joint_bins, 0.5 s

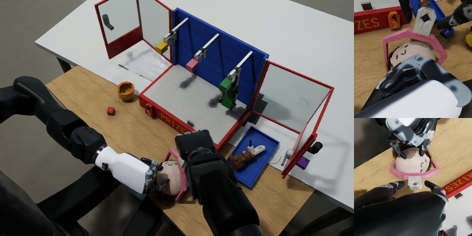R joints -72 -59 78 -22 -8 9 23, 400 -139 133, -15 10 -98, 52 86 1, 38, tips -22 103 165, -24 160 181, -27 98 112, -47 103 114, -63 103 107. L joints -48 25 -77 -17 109 -1 -7, 352 -110 75, 60 -32 -74, -32 -94 15, 32, tips 48 107 158, 49 163 163, 42 111 102, 62 113 95, 78 117 89. Camera 156 -340 821, 40 37 -84, 68 -74 0

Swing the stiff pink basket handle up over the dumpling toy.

129 128 127 126 126 130 128 0 128 130 127 129 121 127 128 128 128 128 128 128 128 128 128 128 128 128 128 128 128 128 104 128 128 128 128 128 128 128 128 128 128 128 128 128 128 128
